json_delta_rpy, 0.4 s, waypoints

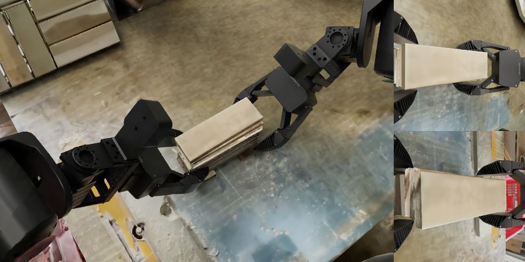R 391 -182 32, -5 76 -65, 100 6 0, 70. L 385 -69 67, 5 -76 -65, -100 -6 0, 65. Camera 158 46 670, 40 -21 -89, -47 -88 0

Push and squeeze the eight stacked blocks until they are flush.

{"right": {"position": {"x": 0.6, "y": 0.4, "z": 38.8}, "rotation": {"roll": -0.3, "pitch": 0.1, "yaw": -0.2}, "grip": 0.76}, "left": {"position": {"x": -0.3, "y": 0.5, "z": 0.2}, "rotation": {"roll": 0.5, "pitch": 0.4, "yaw": 0.0}, "grip": 0.77}}
